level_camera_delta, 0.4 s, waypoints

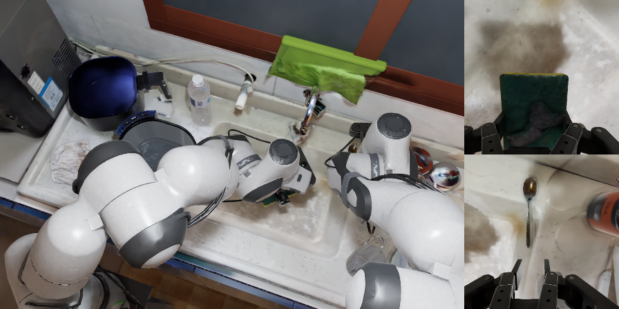R 382 1081 366, 13 99 2, 99 -13 -11, 32. L 133 1192 358, 4 100 3, 37 1 -93, 71. Camera 1193, 0 93 37, 100 0 0

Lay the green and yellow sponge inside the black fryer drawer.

R494536525502500501499 L441441495500499503460
